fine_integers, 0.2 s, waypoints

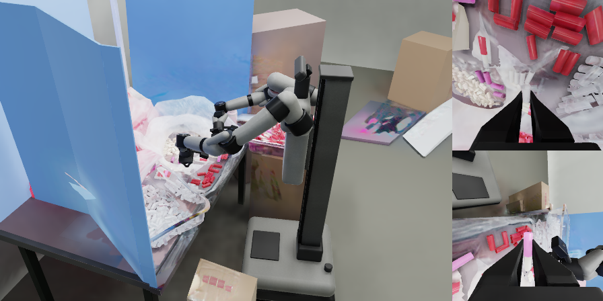R 349 -112 132, -15 80 -58, 22 60 77, 14. L 500 -34 72, 7 -27 -96, -12 95 -28, 13. Camera 78 1514 1246, 12 -82 -56, -99 -14 0
34859,-11249,13218,-1891,-25925,-12927,1416,49956,-3355,7197,-1939,30521,-4340,1290

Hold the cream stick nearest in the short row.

35075,-10422,13252,-1643,-25871,-13036,0,48535,-4568,8945,-302,30787,-7457,0
